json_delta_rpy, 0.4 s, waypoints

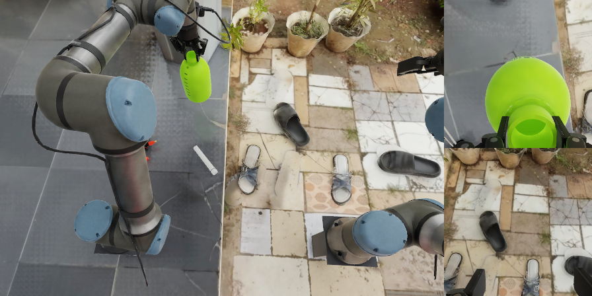R 375 -462 712, 48 -1 -88, 2 -100 2, 87. L 638 179 479, 0 0 -100, -18 -98 0, 44. Camera -114 0 1269, 42 5 -91, 5 -100 -3

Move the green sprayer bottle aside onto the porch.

{"left": {"position": {"x": -2.0, "y": 135.2, "z": -0.2}, "rotation": {"roll": 0.0, "pitch": -0.2, "yaw": 9.6}, "grip": 0.05}}
